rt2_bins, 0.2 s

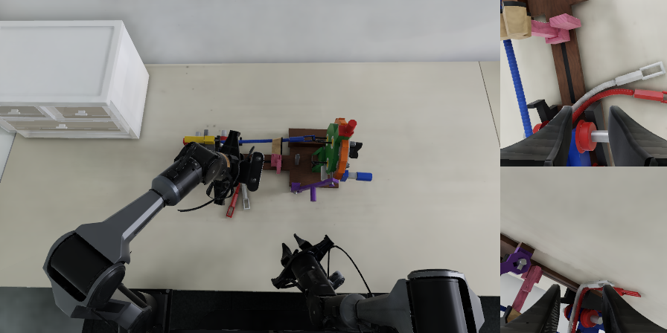R 154 -57 69, 70 27 -66, -58 76 -30, 29. L 312 74 158, 31 -24 -92, -91 21 -36, 25. Camera -11 4 989, 37 5 -93, 2 -100 -4

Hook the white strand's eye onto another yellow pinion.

0 128 128 128 128 128 128 179 128 127 123 142 125 104 189
